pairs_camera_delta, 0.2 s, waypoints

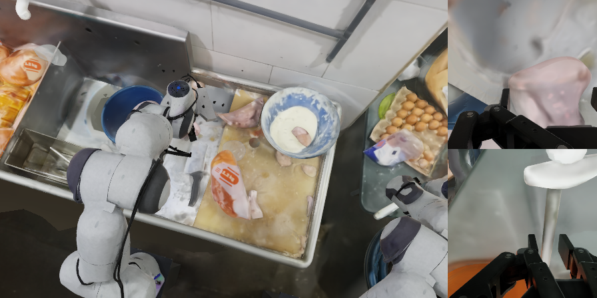R 771 185 1326, 23 18 96, -44 -86 27, 29. L -141 -83 1350, 0 30 95, 32 90 -28, 88. Camera 1518, 0 -30 -95

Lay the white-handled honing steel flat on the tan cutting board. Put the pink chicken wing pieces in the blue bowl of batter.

R: position x=+3 y=-2 z=+6 rotation rx=+0.4 ry=+0.1 rz=-0.1 grip=-29 | L: position x=+1 y=-3 z=+5 rotation rx=+0.1 ry=+0.1 rz=+0.1 grip=-40
